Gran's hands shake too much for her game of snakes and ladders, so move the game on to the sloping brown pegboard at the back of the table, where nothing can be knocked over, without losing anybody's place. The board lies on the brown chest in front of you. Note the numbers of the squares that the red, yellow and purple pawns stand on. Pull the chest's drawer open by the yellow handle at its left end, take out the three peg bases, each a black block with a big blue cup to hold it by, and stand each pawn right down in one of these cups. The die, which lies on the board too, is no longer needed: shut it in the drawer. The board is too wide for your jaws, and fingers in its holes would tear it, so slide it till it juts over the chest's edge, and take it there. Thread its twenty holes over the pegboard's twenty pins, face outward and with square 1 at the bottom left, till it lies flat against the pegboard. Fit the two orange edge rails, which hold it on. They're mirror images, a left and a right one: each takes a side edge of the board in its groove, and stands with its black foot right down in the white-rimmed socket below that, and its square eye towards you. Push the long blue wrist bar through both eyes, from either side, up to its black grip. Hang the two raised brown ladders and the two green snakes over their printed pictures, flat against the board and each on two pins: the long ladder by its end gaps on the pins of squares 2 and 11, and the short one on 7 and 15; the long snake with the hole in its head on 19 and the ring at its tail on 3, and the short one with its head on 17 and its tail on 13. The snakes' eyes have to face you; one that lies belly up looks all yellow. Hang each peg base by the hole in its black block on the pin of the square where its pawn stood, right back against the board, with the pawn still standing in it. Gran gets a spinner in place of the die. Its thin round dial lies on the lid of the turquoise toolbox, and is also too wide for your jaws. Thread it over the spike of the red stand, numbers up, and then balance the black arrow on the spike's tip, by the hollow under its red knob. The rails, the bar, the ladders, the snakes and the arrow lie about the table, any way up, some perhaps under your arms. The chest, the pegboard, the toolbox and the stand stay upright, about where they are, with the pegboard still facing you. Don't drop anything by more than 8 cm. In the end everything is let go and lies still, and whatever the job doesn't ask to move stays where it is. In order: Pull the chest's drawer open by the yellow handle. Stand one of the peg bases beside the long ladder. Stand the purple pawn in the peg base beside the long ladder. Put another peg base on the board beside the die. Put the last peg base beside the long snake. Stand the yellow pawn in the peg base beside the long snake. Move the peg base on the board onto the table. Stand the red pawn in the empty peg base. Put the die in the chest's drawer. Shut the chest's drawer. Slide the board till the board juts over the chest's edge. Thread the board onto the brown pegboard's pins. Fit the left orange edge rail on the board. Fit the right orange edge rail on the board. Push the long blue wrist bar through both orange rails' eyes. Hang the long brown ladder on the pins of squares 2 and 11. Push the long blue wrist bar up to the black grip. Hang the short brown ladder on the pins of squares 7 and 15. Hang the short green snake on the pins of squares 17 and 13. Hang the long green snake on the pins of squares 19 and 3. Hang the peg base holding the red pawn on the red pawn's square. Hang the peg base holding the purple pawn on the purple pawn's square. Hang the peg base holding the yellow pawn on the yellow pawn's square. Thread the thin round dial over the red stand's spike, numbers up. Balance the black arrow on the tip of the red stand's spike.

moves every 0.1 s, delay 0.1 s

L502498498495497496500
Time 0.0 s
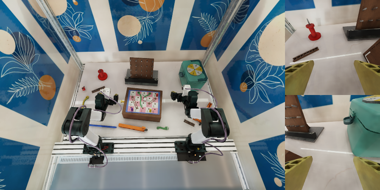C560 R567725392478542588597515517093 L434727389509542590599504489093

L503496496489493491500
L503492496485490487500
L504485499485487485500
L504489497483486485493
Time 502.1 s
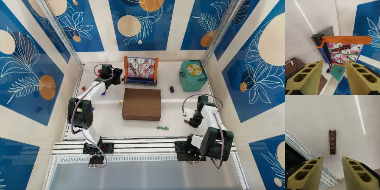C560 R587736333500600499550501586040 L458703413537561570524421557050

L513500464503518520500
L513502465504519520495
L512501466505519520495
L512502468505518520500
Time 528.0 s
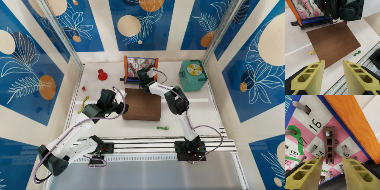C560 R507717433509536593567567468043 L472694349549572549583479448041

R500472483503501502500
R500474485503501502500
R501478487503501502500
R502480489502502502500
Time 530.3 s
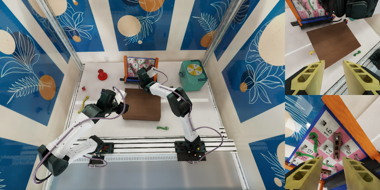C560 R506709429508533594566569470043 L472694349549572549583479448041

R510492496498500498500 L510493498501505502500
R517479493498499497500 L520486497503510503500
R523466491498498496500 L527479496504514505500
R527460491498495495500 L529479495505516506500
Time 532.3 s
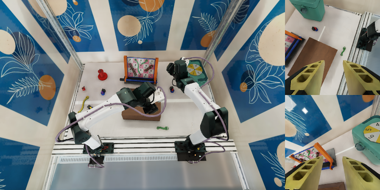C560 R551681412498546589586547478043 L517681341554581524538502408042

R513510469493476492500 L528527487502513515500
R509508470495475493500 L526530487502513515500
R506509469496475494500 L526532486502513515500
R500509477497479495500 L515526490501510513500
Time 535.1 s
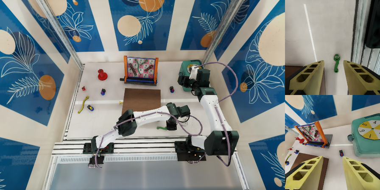C560 R564684391469555577593534512043 L548731328515599503497504400044

R497501501500497500500 L489514496500502508500
R498501501500497500500 L489514496500502508500
R498501501500497500500 L489514496500502508500
R497501501500497500500 L489514496500502508500
R498501501500497501500 L489513496500502508500
R498501501500497500500 L489513497500502508500
R497501501500497500500 L489511497500501507500
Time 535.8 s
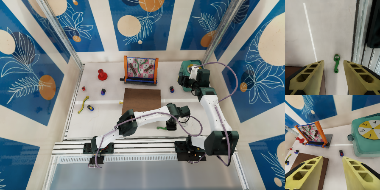C560 R564684391469556577593534512043 L548732328514599503497504400044

R497501501500497500500 L490508498500501506500
R498501501500497500500 L491507498500501505500
R498501501500497501500 L491507498500501505500
R497501501500497501500 L491507497500501505500
R497501501500497500500 L491507498500501505500
R498501501500497500500 L491507498500501505500
R498501501500497501500 L491507497500501505500
R497501501500497501500 L491507497499501505500
R497501501500497500500 L491507497499501505500
R498501501500497500500 L491507497499501505500
R498501501500497501500 L491507497500501505500
R497501501500497501500 L490514496499501506500
R497501501500497500500 L489520495499501507500
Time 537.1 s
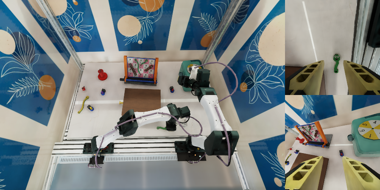C560 R564684391469556577593534512043 L547733328512599503496504400044

R497501501500497500500 L487526495498501509500
R498501501500497501500 L486530494498501510500
R498501501500497501500 L486528494498501509500
R497501501500497500500 L486525494498501508500
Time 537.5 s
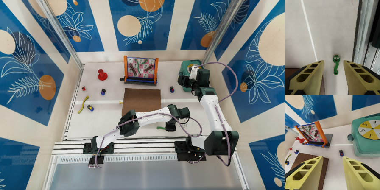C560 R564684391469556577593534512043 L546737327509600502496503400044

R497501501500497500500 L487521495499501507500
R498501501500497501500 L489521496499500507500
R498501501500497501500 L491519496499500506500
R497501501500497500500 L491520496499500506500
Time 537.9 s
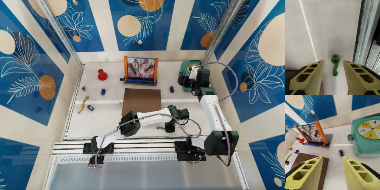C560 R564684391469556577593534512043 L545740326506600501496502400044

R497501501500497501500 L491519497499500506500
R498501501500497501500 L491519497499500506500
R498501501500497500500 L491518497499500506500
R497501501500497500500 L492515497499500505500
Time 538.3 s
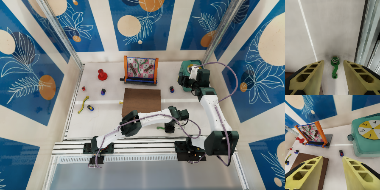C560 R564684391469556577593534512043 L544743326504600501496501400044

R497501501500497501500 L493511497500500504500
R498501501500497501500 L493509498500500504500
R497501501500497500500 L493509498500500504500
R497501501500497500500 L493509498500500504500
R498501501500497501500 L493509498500500504500
R498501501500497501500 L493509498500500504500
R497501501500497501500 L493509498500500504500
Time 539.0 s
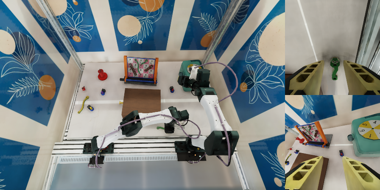C560 R564684391469556577593534512043 L544744326503600501496501400044

R497501501500497501500 L493508498499500503500
R498501501500497501500 L494505498
R498501501500497500500 L495504499
R497501501500497500500 L497502499
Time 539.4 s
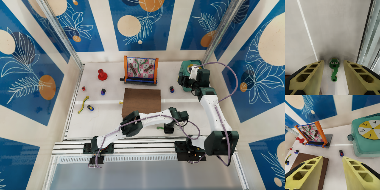C560 R564684391469556577593534512043 L543746326501600501495501400044

R497501501500497501500 L497502499
R498501501500497501500 L497502499
R497501501500497501500 L497502499
R497501501500497501500 L497502499
R497501501500497501500 L497502499
R498501501500497500500 L497502499
R498501501500497501500 L497502499
R498501501 L497502499
R498501501 L497502499
R498501501 L497502499
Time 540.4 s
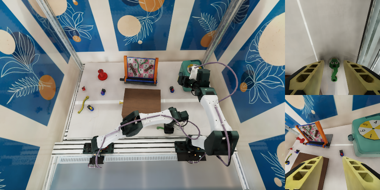C560 R563684391469555577593535513043 L543746326501600501495501400044

R498501501 L497502499
R498501501 L496502499
R498501501 L496502499
R499501501 L496501499
L496502499
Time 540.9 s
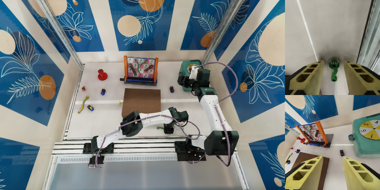C560 R563684390468555577593535514043 L543746325500600501495501400044

R500501502 L496502499
R500501502 L496502499
R500502502 L496502499
R500502502 L496502499
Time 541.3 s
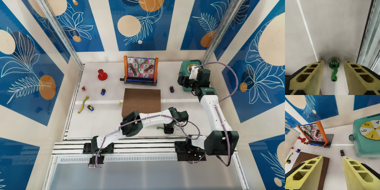C560 R563684390467555577592535515043 L543746325501600501495501400044

R500501502 L497502499
R500501502 L497501499
R500502502 L497501499
R500501502 L497501500
R500501502 L497501500
R500501502 L497501500
R500501502 L496501500
R500502502 L497501500500500501460
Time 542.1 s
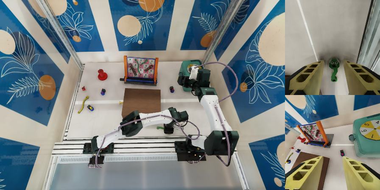C560 R563684390467555577592535515043 L543746325501600501495501400044

R500502502 L497501500500500501460
R500501502 L497501500500500501477
R500501502 L498501500499500501478
R500501502 L498501499499500501478
R500501502 L498501500
R500501502 L498501500
R500501502 L498501500
L498501500
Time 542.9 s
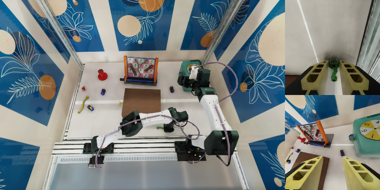C560 R563684391467555576592535514043 L542746325501600501495501400023

L498501500
L498501500
L498501500
L498501500
L498501500
L498501500
L498501499
L498501499
L498501499
L501489500501501498490
L503477501502501495490
L505466501502500493490
L507454503503500490490
L510436504504500485490
